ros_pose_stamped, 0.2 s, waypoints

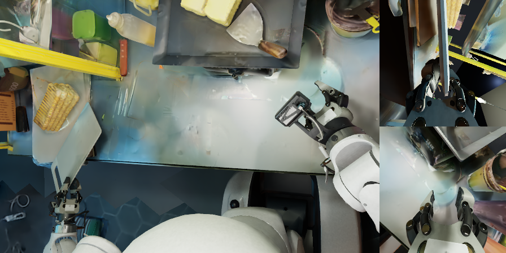R 369 -153 117, 67 42 -61, 68 -68 27, 55. L 104 645 114, 96 11 -26, 21 31 93, 8. Camera 304 -200 865, -1 44 -90, -1 -90 -44
right_pose: {position: {x: 0.3692, y: -0.1532, z: 0.1174}, orientation: {x: -0.806, y: -0.394, z: -0.439, w: 0.048}}
right_gripper: {position: 0.0550}
left_pose: {position: {x: 0.1041, y: 0.6453, z: 0.1142}, orientation: {x: 0.436, y: 0.663, z: 0.391, w: 0.467}}
left_gripper: {position: 0.0076}

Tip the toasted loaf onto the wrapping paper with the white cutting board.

right_pose: {position: {x: 0.3690, y: -0.1533, z: 0.1172}, orientation: {x: -0.806, y: -0.394, z: -0.439, w: 0.048}}
right_gripper: {position: 0.0562}
left_pose: {position: {x: 0.0935, y: 0.6130, z: 0.1118}, orientation: {x: 0.453, y: 0.628, z: 0.412, w: 0.480}}
left_gripper: {position: 0.0000}
